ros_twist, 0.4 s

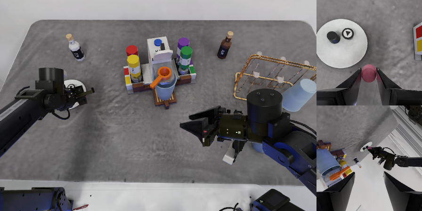R 207 -73 234, 29 85 -44, -63 52 58, 52. L 354 297 83, 51 -3 -86, 24 -95 17, 29. Camera -1 -3 726, 46 2 -89, 2 -100 -1

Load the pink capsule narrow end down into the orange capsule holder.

right_twist: {linear: {x: -0.004, y: 0.045, z: 0.002}, angular: {x: -0.09, y: -0.46, z: 0.36}}
right_gripper: {position: 0.051}
left_twist: {linear: {x: -0.098, y: -0.220, z: 0.104}, angular: {x: -0.82, y: -0.21, z: -0.35}}
left_gripper: {position: 0.000}
